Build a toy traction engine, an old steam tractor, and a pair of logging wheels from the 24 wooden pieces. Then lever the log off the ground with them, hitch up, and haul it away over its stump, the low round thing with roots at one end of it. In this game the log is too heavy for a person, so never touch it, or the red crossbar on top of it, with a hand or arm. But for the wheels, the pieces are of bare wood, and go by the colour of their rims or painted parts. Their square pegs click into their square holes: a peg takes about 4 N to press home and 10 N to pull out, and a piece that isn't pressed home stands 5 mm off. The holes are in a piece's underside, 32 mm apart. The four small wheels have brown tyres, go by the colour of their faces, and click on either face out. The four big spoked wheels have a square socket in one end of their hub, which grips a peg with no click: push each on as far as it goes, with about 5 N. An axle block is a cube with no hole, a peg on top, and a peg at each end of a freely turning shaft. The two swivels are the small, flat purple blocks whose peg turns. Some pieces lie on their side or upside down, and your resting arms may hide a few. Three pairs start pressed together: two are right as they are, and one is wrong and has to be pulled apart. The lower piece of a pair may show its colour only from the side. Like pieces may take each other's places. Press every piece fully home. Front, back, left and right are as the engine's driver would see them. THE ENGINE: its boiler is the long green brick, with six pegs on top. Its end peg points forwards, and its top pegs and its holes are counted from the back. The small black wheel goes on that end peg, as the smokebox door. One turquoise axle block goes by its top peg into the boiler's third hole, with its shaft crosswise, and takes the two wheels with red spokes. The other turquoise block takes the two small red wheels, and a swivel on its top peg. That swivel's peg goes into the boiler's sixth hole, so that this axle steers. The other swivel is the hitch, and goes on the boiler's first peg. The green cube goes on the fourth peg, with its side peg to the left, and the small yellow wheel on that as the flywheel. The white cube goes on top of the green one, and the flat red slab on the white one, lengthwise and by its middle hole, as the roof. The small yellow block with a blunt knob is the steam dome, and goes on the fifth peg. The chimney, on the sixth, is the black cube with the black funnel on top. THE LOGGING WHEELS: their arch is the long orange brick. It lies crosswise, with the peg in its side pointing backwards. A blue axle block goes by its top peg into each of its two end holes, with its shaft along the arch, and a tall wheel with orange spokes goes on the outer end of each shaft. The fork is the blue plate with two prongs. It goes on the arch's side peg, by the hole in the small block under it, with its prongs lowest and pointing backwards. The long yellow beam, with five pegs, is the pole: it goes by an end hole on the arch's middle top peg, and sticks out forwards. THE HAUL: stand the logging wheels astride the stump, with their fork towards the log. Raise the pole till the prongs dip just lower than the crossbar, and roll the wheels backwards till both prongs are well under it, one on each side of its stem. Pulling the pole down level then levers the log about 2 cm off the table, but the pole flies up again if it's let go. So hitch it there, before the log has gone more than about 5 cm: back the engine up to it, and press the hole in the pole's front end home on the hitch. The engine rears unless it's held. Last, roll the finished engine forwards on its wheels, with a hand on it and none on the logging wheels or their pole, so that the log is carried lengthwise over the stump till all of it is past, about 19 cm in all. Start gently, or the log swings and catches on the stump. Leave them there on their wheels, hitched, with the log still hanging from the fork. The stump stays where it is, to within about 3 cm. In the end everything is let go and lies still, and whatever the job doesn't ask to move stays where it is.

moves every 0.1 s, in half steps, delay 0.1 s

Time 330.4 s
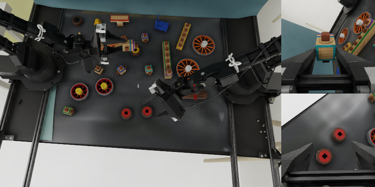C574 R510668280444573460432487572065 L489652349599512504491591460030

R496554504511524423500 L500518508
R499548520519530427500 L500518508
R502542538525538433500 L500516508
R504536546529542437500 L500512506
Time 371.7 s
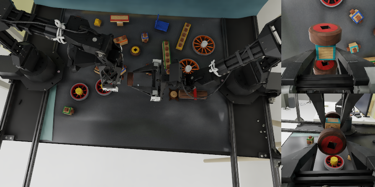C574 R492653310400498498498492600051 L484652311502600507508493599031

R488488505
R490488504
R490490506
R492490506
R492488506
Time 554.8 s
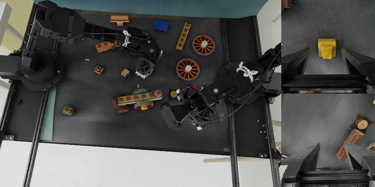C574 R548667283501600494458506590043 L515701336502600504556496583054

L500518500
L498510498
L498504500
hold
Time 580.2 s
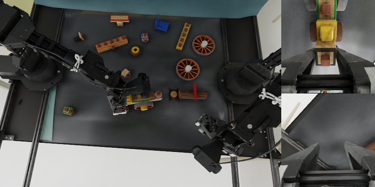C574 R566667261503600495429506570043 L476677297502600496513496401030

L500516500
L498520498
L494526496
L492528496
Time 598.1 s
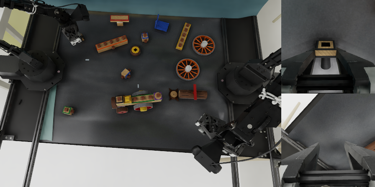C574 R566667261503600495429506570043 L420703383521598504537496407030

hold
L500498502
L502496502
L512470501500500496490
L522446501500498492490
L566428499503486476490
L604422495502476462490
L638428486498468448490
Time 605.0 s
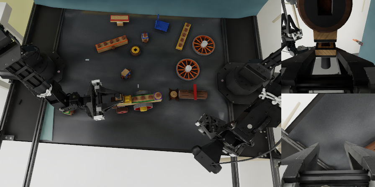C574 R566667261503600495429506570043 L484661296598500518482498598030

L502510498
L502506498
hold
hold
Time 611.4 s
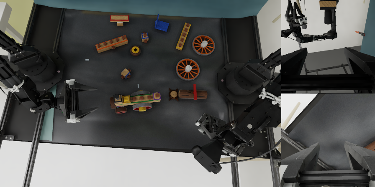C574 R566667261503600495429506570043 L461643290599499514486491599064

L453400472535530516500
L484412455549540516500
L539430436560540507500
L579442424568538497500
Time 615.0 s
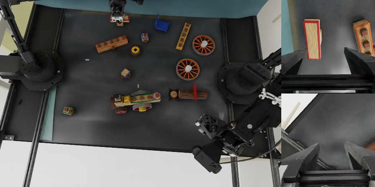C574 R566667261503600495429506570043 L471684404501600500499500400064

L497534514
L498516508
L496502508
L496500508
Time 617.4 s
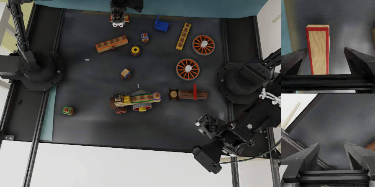C574 R566667261503600495429506570043 L471698407500600502498502400064

L491516488490500502500
L491512486488500503500
L494508492488498503500
L494504498492498500500
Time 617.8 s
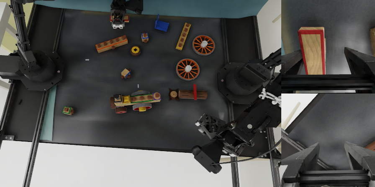C574 R566667261503600495429506570043 L470700405499600497498497400064

hold
L496500500498498500460
L496500500500500502460
L498500498498500502460
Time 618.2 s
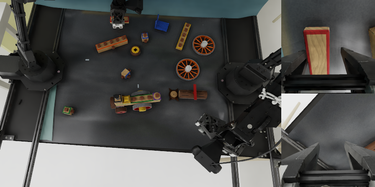C574 R566667261503600495429506570043 L470700405499600495498495400032

L498500500500500500468
L498500500500500500471
L498500502500500500471
L498500500500500500471
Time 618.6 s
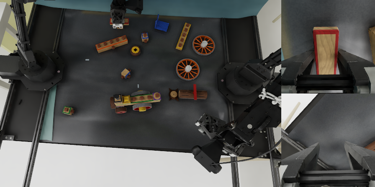C574 R566667261503600495429506570043 L470700405499600495498495400030

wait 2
L502496500
L506492504502500498490
L508466498
L508444494502502498490
L518424457502514496490
L528416419504526496490
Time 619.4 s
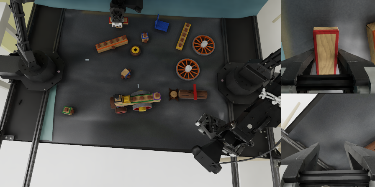C574 R566667261503600495429506570043 L469695404498600494498494400030

L533426376502538496490
L527444351502546498490
L513458343500548498490
L501464346500548500490
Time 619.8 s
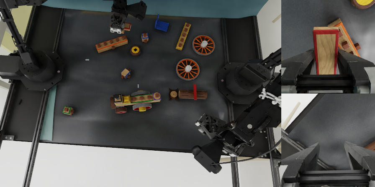C574 R566667261503600495429506570043 L474685383499600495473495404030

L485468347500548500490
L475472349500548500490
L461478352500550500490
L455480352500552500490
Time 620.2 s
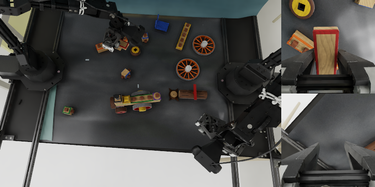C574 R566667261503600495429506570043 L471680358497600496447495415030

L448486354500556498490
L442494356500558500490
L438502359500560500490
L434506359502562500490
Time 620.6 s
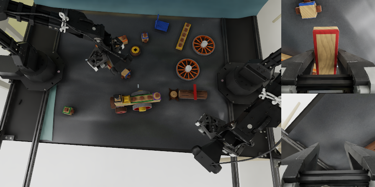C574 R566667261503600495429506570043 L463678335496600497421495438030

L428512363502566500490
L424516367500568500490
L418520373500570500490
L413524378500570500490
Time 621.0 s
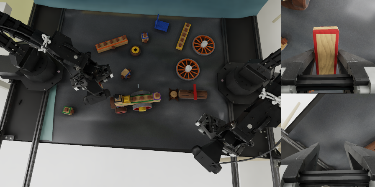C574 R566667261503600495429506570043 L453679312496600498403496475030

L403524388502570502490
L399524398502568502490
L415520426502554502490
L432516447502540500490
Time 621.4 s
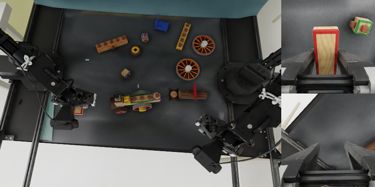C574 R566667261503600495429506570043 L439683294496600500401496515030

L461510474500522500490
L479506489500512500490
L492506500
L494506500
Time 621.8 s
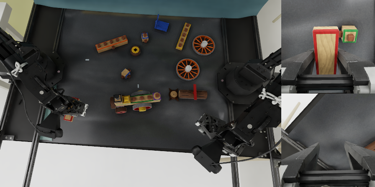C574 R566667261503600495429506570043 L435683291496600500403497523030

L494506500
L494506500
L494506500
L496502498
hold
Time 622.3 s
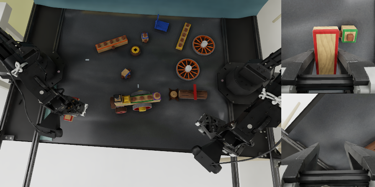C574 R566667261503600495429506570043 L435684291496600500403496524030

hold
hold
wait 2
L472504505502500502490
L447508514502498504490
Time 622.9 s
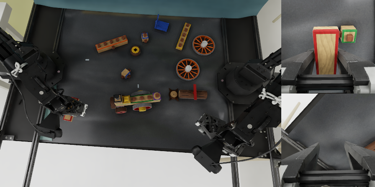C574 R566667261503600495429506570043 L433684291495600501403495524030

L431506517502500504490
L433504517500500504490
L458510512
L482516507
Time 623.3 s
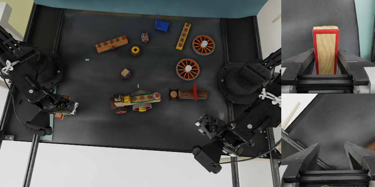C574 R566667261503600495429506570043 L422686294493600503403492525030

L498516502
L500518500
L500512500
L500506500
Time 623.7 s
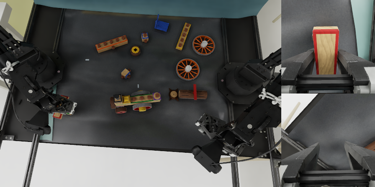C574 R566667261503600495429506570043 L422688294493600502403493525030

hold
hold
L502502498
L502504498
L500504498
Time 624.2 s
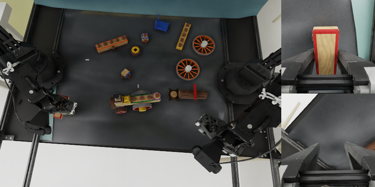C574 R566667261503600495429506570043 L422689294493600502403493524030

L500504500
L500504500
L500504500
L500504500
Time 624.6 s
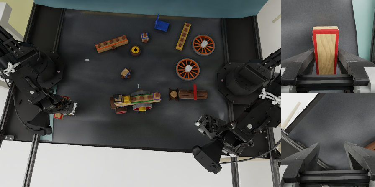C574 R566667261503600495429506570043 L422690294493600502403493524030

L500504500
L500506500
L502506500
L500508500
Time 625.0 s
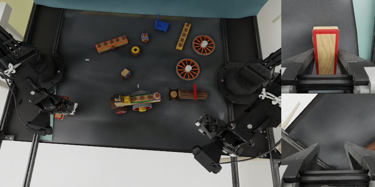C574 R566667261503600495429506570043 L422691294493600502403493524030

L500508500
L500506500
L498504502
hold
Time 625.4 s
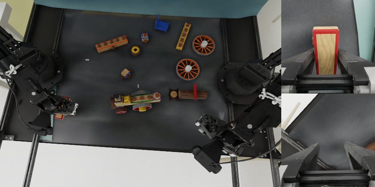C574 R566667261503600495429506570043 L422691294493600502403493524030

hold
hold
hold
L500506500
L500512500
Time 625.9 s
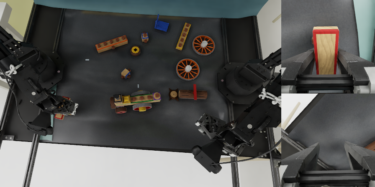C574 R566667261503600495429506570043 L422692294493600502403493524030

L500516502
L500518500
L500514502
L500512500
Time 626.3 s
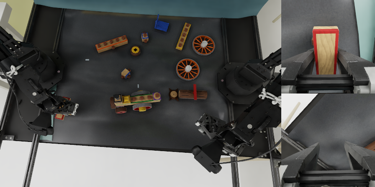C574 R566667261503600495429506570043 L422693294493600502403493524031

L500512500
L502512500
L500500502
L500488500
L500490502
L502490500
L504492496
L504492496
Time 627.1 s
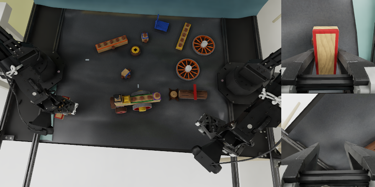C574 R566667261503600495429506570043 L421692295492600503403492524031

L506492494
L504494496
L504494496
L504494496
L504494496
L504496496
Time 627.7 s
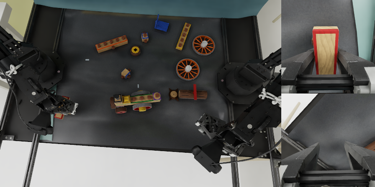C574 R566667261503600495429506570043 L421692294493600502403492524031

hold
hold
hold
hold
R470500509500510500522
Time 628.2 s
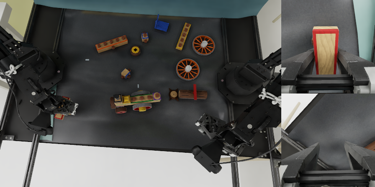C574 R566667261503600495429506570043 L422691294493600502403493524031

R441498517500520500522
R397498535500534500513
R372498548498542502500
R365500566498546502500
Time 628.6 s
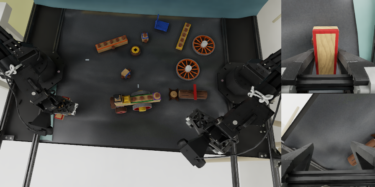C574 R551667266503600494441506580065 L422691294493600502403493524031

R365502576500546500500
R374504588500544500500
R378506595500544500500
R389506605498542502500
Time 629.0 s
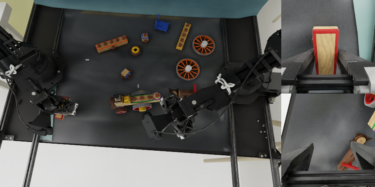C574 R529669281502600494465506593065 L422691294493600502403493524031

R395506613498542502500
R403506620500542502500
R411506626500540502500
R424508633500540502500
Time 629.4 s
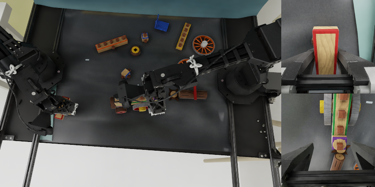C574 R511671301500600494489506599065 L422691294493600502403493524031

R430510637500540502500
R442510643500540502500
R450510644500538504500
R462510648500538504500
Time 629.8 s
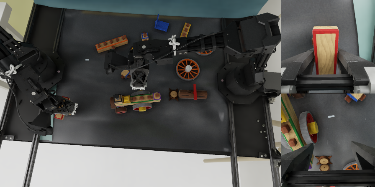C574 R500675326499600494513506599065 L422691294493600502403493524031

R469510650500536504500
R481516651500536502500
R489520651500536502500
R496534628500530504500
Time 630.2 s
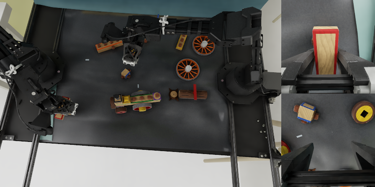C574 R496680352498600494534506594065 L422691294493600502403493524031

R499546608500526504500
R497550562502514504500
R495550524500506504500
R492526500
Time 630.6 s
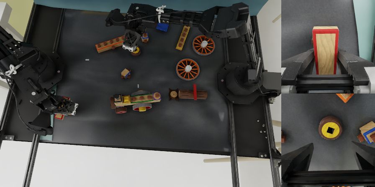C574 R496690366497600495544506589065 L422691294493600502403493524031

R496510496
R500496496
R500494496
R500492498
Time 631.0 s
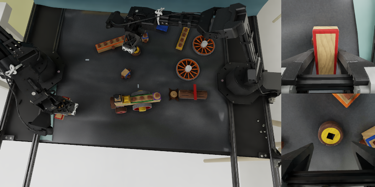C574 R496693366496600494544507589065 L422691294493600502403493524031

R498492496
R500492498
R498492498
R498492498
R498490498
R498492500
R498492498
R498490498
R498490498
R498496500
hold
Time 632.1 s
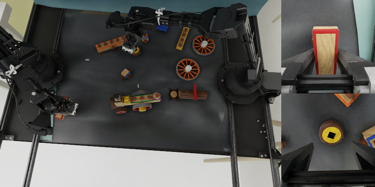C574 R496692366496600495544507589065 L422691294493600502403493524031

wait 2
R502526500 L506476502
R504550498500498496500 L512450501
R506562498 L546420506500498498490
R506568498 L575404513498494498490
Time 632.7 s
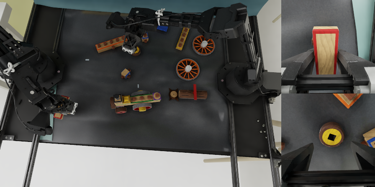C574 R496695366495600495544507590065 L424685294492600503403492524031

R506562498 L603404529498490498490
R506554498 L616410541498490498490
R506542498 L622420549500490498490
R506534498 L624430553500490498490
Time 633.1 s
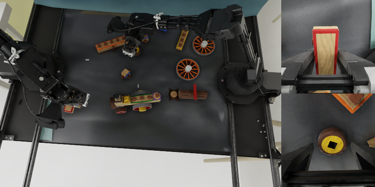C574 R496701366495600495544507590065 L443670300493600502402492519031

R508528498 L627442556500490498490
R508526498 L631450560500490498490
R506526498498500496460 L633464562500492498490
R504518500500500498460 L633474566498492498490
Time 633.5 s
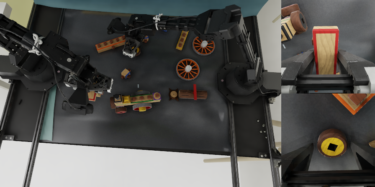C574 R496703366496600495544506590052 L465662310492600502401492514031

R504512498500500498460 L629484576498492498490
R504512498500500498460 L626490583500492498490
R500502500500500500460 L614496589500492498490
R498494502500500502460 L604498591500494496490
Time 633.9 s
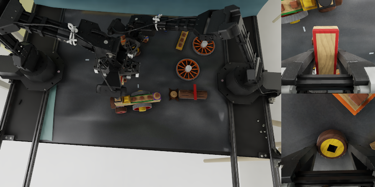C574 R496703366496600495544506590051 L487662324492600501401492510031

R500466504502500504490 L580496579500496496490
R502438508504502504490 L559496563
R517392531519506519490 L531492531
R526356549531508533490 L515488513
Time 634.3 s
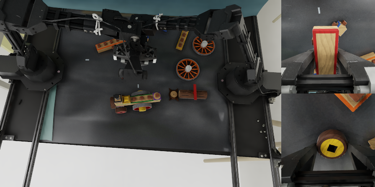C574 R498698366495600497544504590051 L498664335492600501401492508031

R547342562540510548490 L504484502
R567346567544510554490 L502486500
R589356558549508560490 L502486500
R602364544549504562490 L502486498
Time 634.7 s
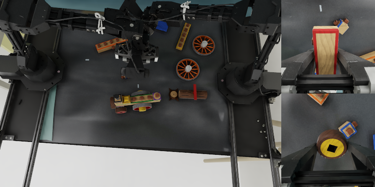C574 R507673376467592523549496587051 L499664336492600501401492508031

R611382511547494564490 L502486500
R616394491547488566490 L500488500
R602430441539470566490 L500490500
R582460404533454567490 L500490500
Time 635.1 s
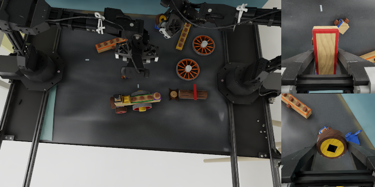C574 R526654374433562540545491589051 L499663336492600501401492509031

R536488374529440561490 L500492500
R504504364524434555490 L500494500
R468518355520432551490
R447524350516430549490
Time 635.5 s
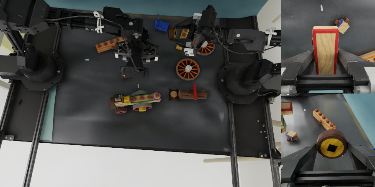C574 R529652351405527516512484598051 L499662335493600501401493509031

R443554378518450543490
R450582412522472539490
R444586452523496525490
R435578479525510515490
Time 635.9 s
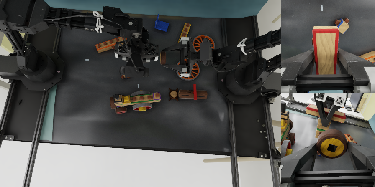C574 R519662332400503494493469595051 L499662335493600501401493509031

R430548493514512507490
R432524493504508504490
R456508500
R480506503
